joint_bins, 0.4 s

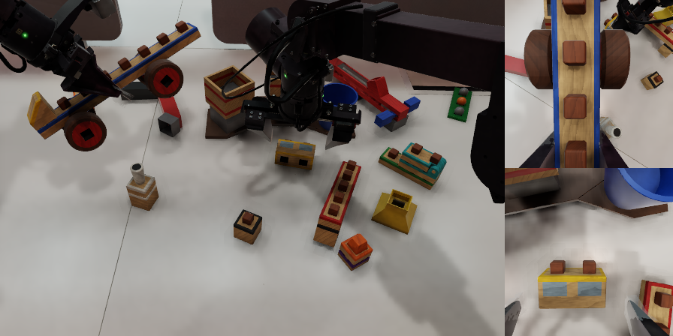R joints 36 132 118 -64 15 46, 425 -45 57, 27 -8 -96, -20 -98 3, 87. L joints 6 110 102 -71 39 57, 409 229 168, 16 -63 -76, -83 -50 24, 31. Camera -74 40 533, 68 -2 -74, 0 -100 2

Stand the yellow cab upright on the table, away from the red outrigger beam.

128 128 129 128 128 128 255 136 155 170 92 102 196 0
